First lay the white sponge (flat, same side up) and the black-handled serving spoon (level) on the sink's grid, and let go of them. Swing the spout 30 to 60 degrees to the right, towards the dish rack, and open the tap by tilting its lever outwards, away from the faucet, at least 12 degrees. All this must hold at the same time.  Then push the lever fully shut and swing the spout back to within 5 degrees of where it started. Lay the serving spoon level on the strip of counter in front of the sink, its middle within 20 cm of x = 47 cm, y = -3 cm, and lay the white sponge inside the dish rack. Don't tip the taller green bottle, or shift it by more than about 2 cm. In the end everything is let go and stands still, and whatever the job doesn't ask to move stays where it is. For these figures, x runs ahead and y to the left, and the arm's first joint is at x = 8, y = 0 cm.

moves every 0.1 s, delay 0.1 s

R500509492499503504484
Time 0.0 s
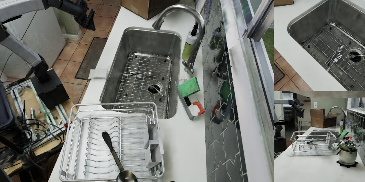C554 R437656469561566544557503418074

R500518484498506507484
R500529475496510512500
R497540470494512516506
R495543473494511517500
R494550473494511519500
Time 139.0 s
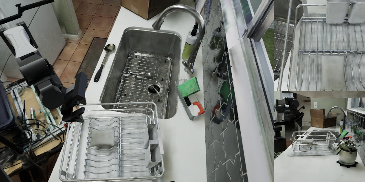C554 R447662339563577507505505400074

hold
hold
hold
hold
hold
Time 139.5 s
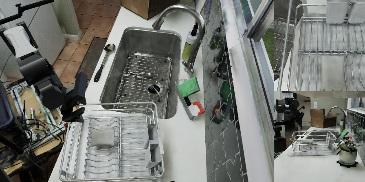C554 R447662339563577507505505400074

done
